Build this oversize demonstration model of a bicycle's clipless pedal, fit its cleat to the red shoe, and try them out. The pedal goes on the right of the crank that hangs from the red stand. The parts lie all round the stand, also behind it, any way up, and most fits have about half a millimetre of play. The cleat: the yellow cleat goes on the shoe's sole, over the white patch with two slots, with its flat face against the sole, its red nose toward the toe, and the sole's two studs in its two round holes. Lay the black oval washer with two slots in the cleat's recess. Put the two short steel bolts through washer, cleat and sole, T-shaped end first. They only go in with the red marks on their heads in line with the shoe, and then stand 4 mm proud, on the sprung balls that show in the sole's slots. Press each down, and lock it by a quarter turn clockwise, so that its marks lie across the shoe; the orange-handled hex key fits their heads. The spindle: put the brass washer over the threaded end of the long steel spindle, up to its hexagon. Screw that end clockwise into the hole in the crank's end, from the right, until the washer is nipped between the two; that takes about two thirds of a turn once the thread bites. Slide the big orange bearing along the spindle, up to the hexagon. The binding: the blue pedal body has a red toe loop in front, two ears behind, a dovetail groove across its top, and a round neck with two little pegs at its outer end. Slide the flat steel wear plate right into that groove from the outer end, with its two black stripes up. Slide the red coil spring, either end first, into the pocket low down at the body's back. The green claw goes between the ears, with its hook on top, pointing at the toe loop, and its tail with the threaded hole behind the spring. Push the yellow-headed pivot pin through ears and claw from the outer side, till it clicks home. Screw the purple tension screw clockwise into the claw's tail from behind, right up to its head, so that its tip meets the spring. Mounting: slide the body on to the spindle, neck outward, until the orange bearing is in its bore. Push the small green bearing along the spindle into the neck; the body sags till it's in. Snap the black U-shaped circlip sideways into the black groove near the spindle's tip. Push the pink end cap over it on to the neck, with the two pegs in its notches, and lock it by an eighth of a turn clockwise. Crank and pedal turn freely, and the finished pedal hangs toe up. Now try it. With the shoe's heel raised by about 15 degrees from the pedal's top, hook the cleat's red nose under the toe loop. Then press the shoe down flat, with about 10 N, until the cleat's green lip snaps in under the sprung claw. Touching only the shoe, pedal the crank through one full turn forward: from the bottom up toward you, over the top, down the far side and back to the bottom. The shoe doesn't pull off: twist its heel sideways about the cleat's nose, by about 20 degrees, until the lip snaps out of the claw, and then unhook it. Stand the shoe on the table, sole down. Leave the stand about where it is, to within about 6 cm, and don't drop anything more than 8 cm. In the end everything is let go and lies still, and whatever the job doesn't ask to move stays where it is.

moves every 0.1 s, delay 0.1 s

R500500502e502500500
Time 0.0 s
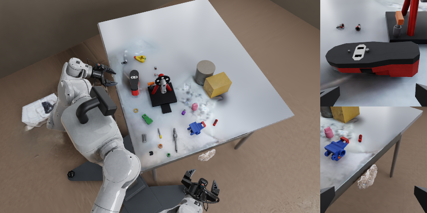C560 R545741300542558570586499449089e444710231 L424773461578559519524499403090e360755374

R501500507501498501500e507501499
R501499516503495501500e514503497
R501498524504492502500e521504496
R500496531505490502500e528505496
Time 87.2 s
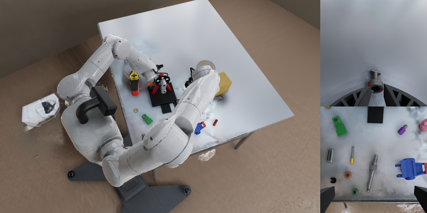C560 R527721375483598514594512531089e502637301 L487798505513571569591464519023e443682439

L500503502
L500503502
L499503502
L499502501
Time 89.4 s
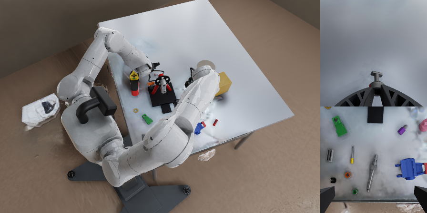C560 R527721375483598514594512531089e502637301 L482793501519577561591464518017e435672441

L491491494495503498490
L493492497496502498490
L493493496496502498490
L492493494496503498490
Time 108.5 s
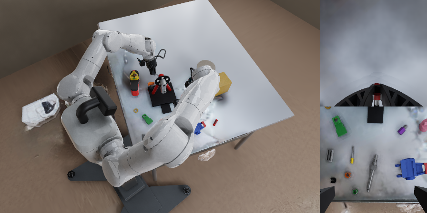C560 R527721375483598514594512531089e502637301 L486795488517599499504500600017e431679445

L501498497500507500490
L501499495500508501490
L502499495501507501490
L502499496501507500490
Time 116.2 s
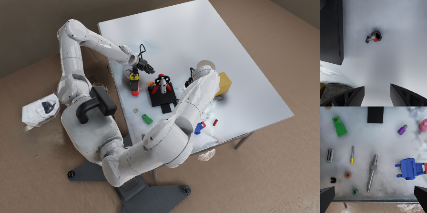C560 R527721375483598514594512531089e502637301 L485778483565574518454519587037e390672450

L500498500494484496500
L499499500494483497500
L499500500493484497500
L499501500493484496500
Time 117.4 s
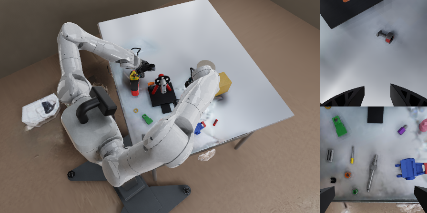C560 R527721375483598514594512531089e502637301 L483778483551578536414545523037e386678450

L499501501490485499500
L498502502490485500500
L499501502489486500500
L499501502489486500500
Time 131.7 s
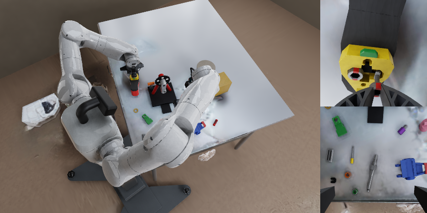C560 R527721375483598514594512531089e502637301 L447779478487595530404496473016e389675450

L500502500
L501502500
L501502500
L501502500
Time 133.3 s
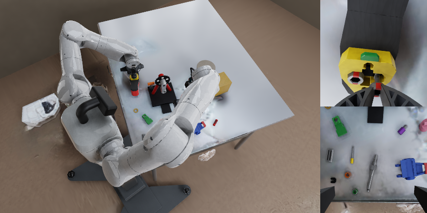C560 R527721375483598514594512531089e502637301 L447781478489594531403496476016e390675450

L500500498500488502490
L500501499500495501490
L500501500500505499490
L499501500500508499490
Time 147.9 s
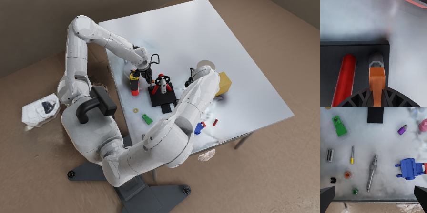C560 R527721375483598514594512531089e502637301 L481778459523597506477500597013e404663446

L493473506499497499490
L489469511497494499490
L489477512498494499490
L492486511499496499490e491491494
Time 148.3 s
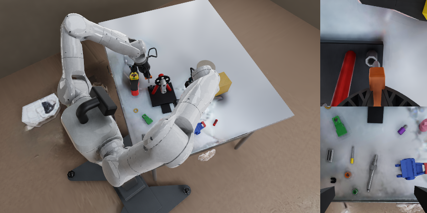C560 R527721375483598514594512531089e502637301 L477768461523597504472503596013e398660445

L490492509498496500490e495491494
L490491511499496500490
L490491510499496499490
L491492509498496499490
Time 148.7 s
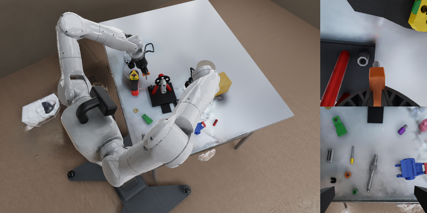C560 R527721375483598514594512531089e502637301 L473765465523597503467505594013e395657443

L492493507498496500490e499491494
L492496509499496500490e502489493
L490497511499496500490
L489499511498495499490
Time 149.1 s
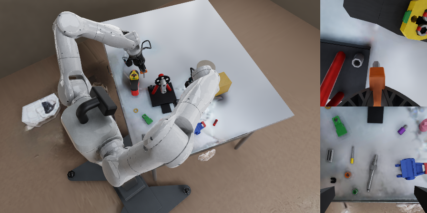C560 R527721375483598514594512531089e502637301 L469763468523597501462508592014e393655441

L489499510498495499490
L488499510498495500490e501493495
L489499510498496500490e504491494
L488499512499496501490
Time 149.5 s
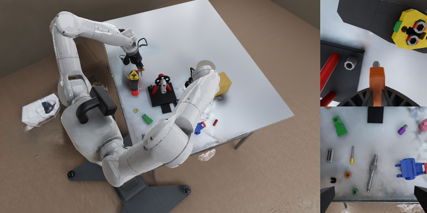C560 R527721375483598514594512531089e502637301 L465763471523597499456512589014e391655441

L493499508
L494501506499497500490
L493502506499497499490e504495497
L492503507499497499490e505494497
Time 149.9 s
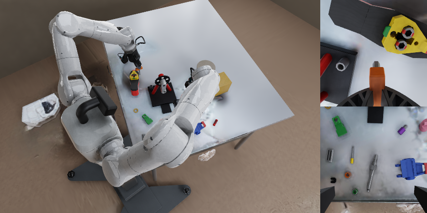C560 R527721375483598514594512531089e502637301 L462764474523597498452513587014e391654440

L492502508499497501490
L493502506499497500490
L493503505499497500490
L495503504e504498499
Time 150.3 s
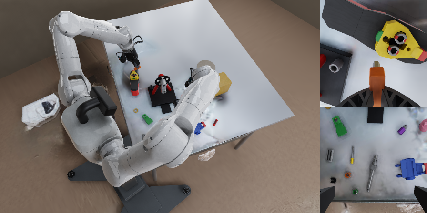C560 R527721375483598514594512531089e502637301 L459765477523597497448515584014e392653440

L496502504499498500490e507496498
L494502504
L495502504500498500490
L496502504
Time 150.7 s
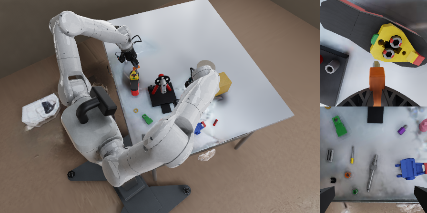C560 R527721375483598514594512531089e502637301 L457766478523597497446516583014e393653440

L497501503499499500490
L498501503e507497499
L498502502499499500490e508496498
L496503503
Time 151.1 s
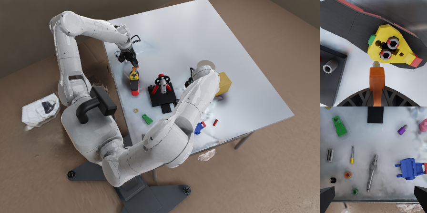C560 R527721375483598514594512531089e502637301 L456766479524597496445517582014e394653440

L497503503500498500490
L497502503
L497502502
L497502502
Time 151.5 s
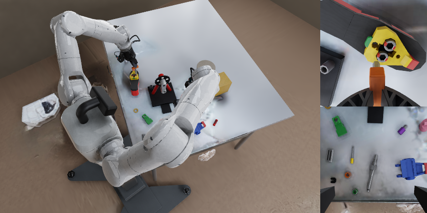C560 R527721375483598514594512531089e502637301 L455767480524597496444517581014e394653440

L497502502499499500490
L497503503e506499499
L497503503500498500490e507498499
L497502502
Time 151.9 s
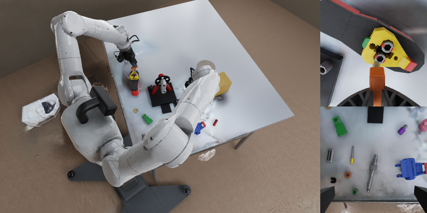C560 R527721375483598514594512531089e502637301 L454768481524597495443518580014e395653440

hold
hold
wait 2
L501501500500502500490
L501502501500503501490
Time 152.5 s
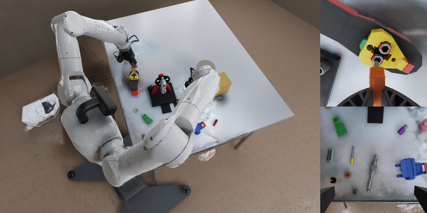C560 R527721375483598514594512531089e502637301 L453768481524597496443518580014e396653440

L501502501
L501503500499503501490
L501503500499504500490
L500503500
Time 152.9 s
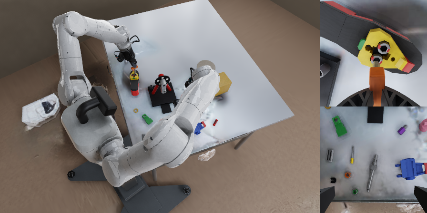C560 R527721375483598514594512531089e502637301 L454769481523597494446517582014e397653440

L500503500
L501503499e506499500
L501503499e507499500
L499503499
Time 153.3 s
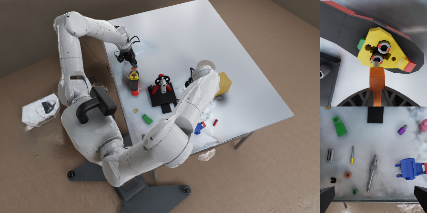C560 R527721375483598514594512531089e502637301 L454770481523597494447518583014e398654441

L499504499
L499504499
L499504499
L500503499
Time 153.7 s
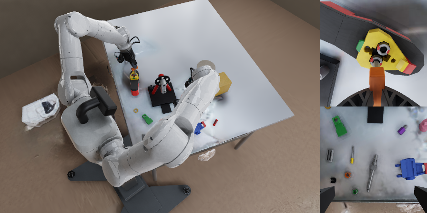C560 R527721375483598514594512531089e502637301 L454771481523597494447518583014e399654441

L500504499
L500503499
L501503498
L501503499
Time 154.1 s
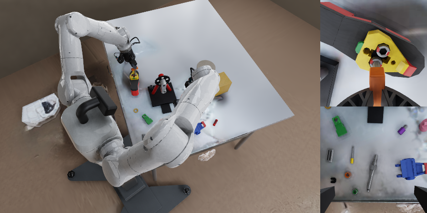C560 R527721375483598514594512531089e502637301 L454772481523597494447518583014e399654441

L500503499
L500502499
L500503499
L500503499
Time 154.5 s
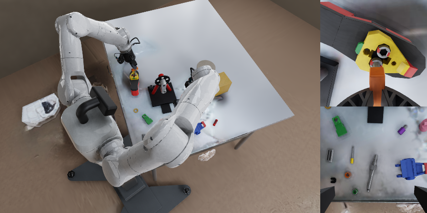C560 R527721375483598514594512531089e502637301 L454773481523597494447518583014e399654441

L500503499
L500503499
L500504499
L500503499
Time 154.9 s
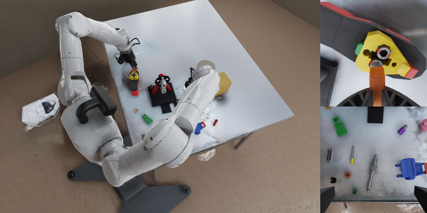C560 R527721375483598514594512531089e502637301 L454774481523597494447518583014e399655442

L500502499
hold
hold
L500500500
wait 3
L499500499500497501490
L499501499500494502490
L499500498500505500490
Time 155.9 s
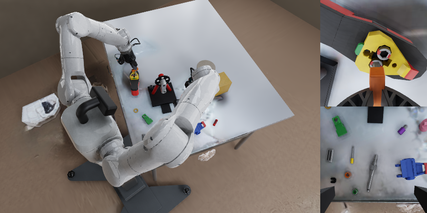C560 R527721375483598514594512531089e502637301 L454774481523597495444517581014e399655442

L499500498500515497490
L500501499500517496490
L500501500500518497490
L500501500500518497490
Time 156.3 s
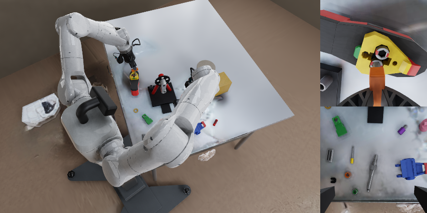C560 R527721375483598514594512531089e502637301 L454774480524597490462518591014e398656442

L500501500500517496490
L499501499500518496490
L499501499500518497490
L499501500500517497490
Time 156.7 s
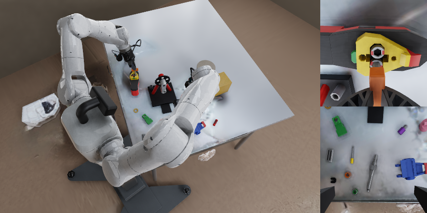C560 R527721375483598514594512531089e502637301 L454774480526595484489519598014e399658444

L499501500500518497490
L499501500500518497490
L499501500500518497490
L499501500500518497490
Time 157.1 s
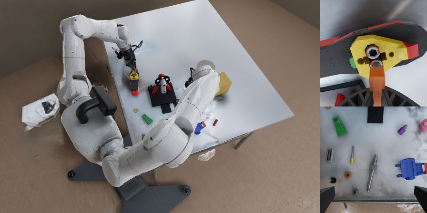C560 R527721375483598514594512531089e502637301 L454774480526594477517519597014e401661445

L499501500500518497490
L499501500500518497490
L499501500500517497490
L499501500500517497490
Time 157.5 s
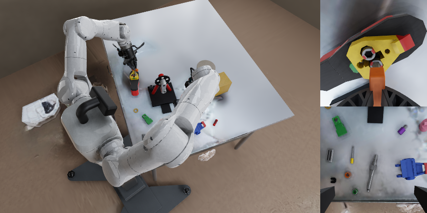C560 R527721375483598514594512531089e502637301 L454773479524592470544517588014e403664447

L499501500500518497490
L499502500500518497490
L499502500500518497490
L499501499500518497490
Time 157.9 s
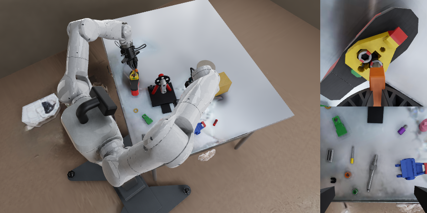C560 R527721375483598514594512531089e502637301 L454773479520591464566514573014e406667448

L499501499500518497490
L500501500500518496490
L500501500501518496490
L499501500501510499490
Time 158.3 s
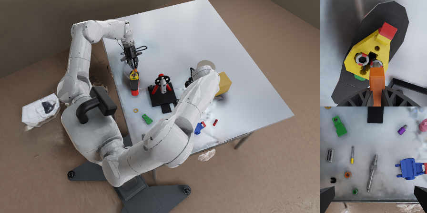C560 R527721375483598514594512531089e502637301 L453773479515590460584509553014e408670449

hold
L500500500500497501490
L500499501500494501490
L499496501500496501490
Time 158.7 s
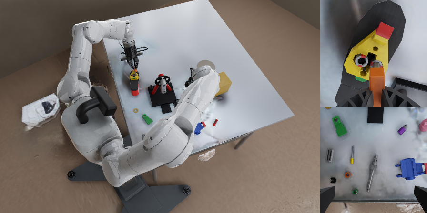C560 R527721375483598514594512531089e502637301 L454774479513591460586509550014e409671449

L499493501
L500490502
L500489503
L500489504
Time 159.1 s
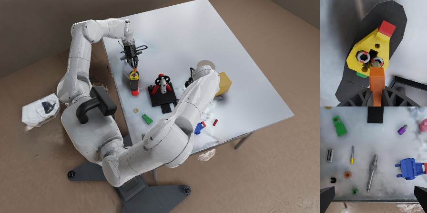C560 R527721375483598514594512531089e502637301 L453772479514591460585510552014e409670449

L500490503
L500494502
L500497501
hold
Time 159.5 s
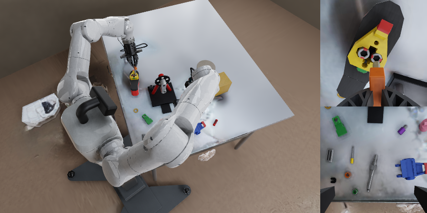C560 R527721375483598514594512531089e502637301 L453768480514591460585510552014e408668448

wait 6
L499500501502500499490
L498500501504499499490
L496499500507498499490
L496499500508499498490
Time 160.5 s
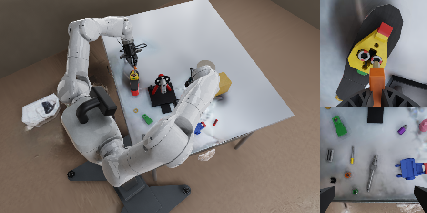C560 R527721375483598514594512531089e502637301 L453769480515592465584507554014e406666447

L497497499507499498490
L497498500506499499490
L497498500506499499490
L497498500506498498490
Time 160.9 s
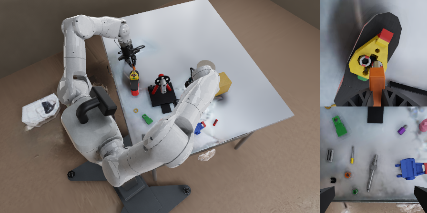C560 R527721375483598514594512531089e502637301 L451769480517595474583500556014e402660445

L497498500506498498490
L497498500506499499490
L497498500506499499490
L499498500505499499490
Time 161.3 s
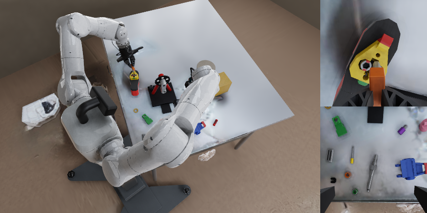C560 R527721375483598514594512531089e502637301 L449769481520597483581494558014e399656442

L499499500503495500490
L498499501503491500490
L498499500503490500490
L498499500502490500490
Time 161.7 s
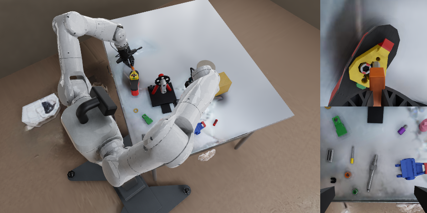C560 R527721375483598514594512531089e502637301 L448769481521597490575490565014e397653440

L499499500498476501490
L499499500494463502490
L501498499492459502490
L501499500491457502490
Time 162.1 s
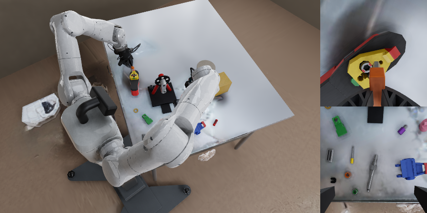C560 R527721375483598514594512531089e502637301 L448768481521598495541496591014e395651439

L501499499490456502490
L502499499490456502490
L503499500491460501490
L503499500492463501490e491505503
